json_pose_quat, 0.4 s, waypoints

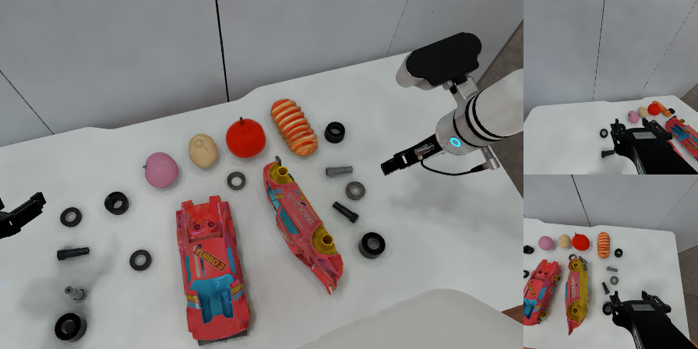R 359 -261 173, 26 5 -96, 11 -99 -2, 62. L 422 314 231, 72 -34 -60, -26 -94 22, 62. Camera 122 48 748, 43 -12 -89, -28 -96 0
{"right": {"position": [0.359, -0.261, 0.173], "rotation": [0.016, -0.989, -0.055, -0.134], "gripper": 0.062}, "left": {"position": [0.422, 0.314, 0.231], "rotation": [0.156, 0.891, -0.073, 0.419], "gripper": 0.062}}

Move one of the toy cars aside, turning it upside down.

{"right": {"position": [0.337, -0.255, 0.186], "rotation": [-0.002, -0.996, -0.002, -0.088]}, "left": {"position": [0.416, 0.316, 0.241], "rotation": [0.160, 0.894, -0.083, 0.410]}}
